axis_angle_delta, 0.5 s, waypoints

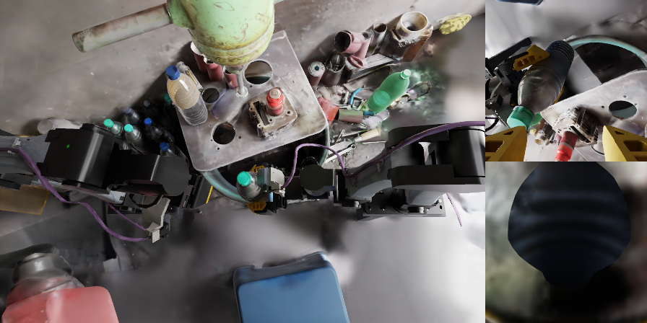R 16 40 94, 1 97 -24, 100 -2 -1, 68. L -12 147 246, 4 -39 -92, 36 87 -35, 50. Camera -126 -9 812, 29 10 -95, 2 -100 -9

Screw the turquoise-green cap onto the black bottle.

right position: 4.7 -4.9 1.8; rotation: -0.66 0.43 -0.61 4.5; gripper: 5.8
left position: -1.0 1.2 -0.3; rotation: -0.41 0.83 -0.37 3.9; gripper: 5.0
